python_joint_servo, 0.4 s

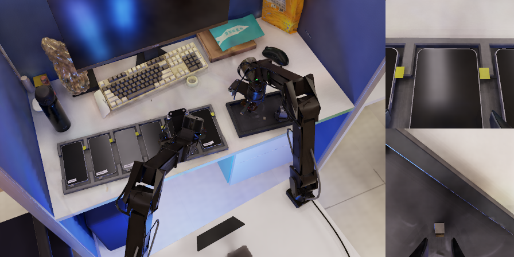R joints -9 113 81 -54 0 -32, 369 -353 25, 2 -1 -100, 41 -91 1, 21. L joints -47 122 82 -8 -29 -26, 402 -54 49, 71 -16 -68, -21 -98 1, 86. Camera -226 225 1209, 45 -24 -86, -48 -88 -1
right.servo_j([-0.152, 1.974, 1.406, -0.941, 0.006, -0.553])
right.gripper.move(0.021)
left.servo_j([-0.826, 2.128, 1.439, -0.135, -0.511, -0.450])
left.gripper.move(0.086)

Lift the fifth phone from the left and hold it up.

right.servo_j([-0.152, 1.993, 1.394, -0.917, 0.011, -0.556])
left.servo_j([-0.838, 2.152, 1.453, -0.135, -0.525, -0.462])
